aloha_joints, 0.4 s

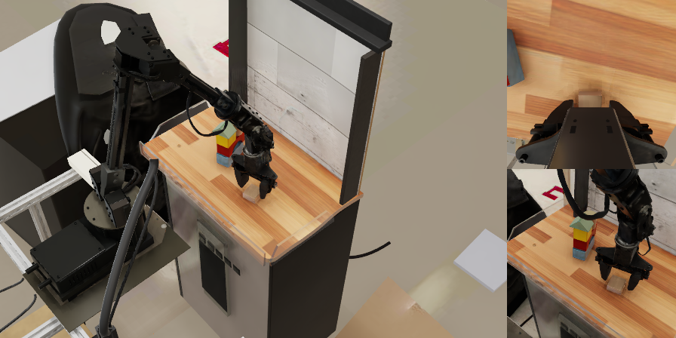R joints -12 15 38 3 36 -27, 258 -69 32, 2 -1 -100, 21 -98 1, 45. Camera -314 -683 980, 46 50 -73, 73 -68 0
[-0.215, 0.271, 0.667, 0.045, 0.632, -0.477, 0.80]

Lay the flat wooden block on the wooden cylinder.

[-0.210, 0.312, 0.673, 0.040, 0.594, -0.466, 0.36]
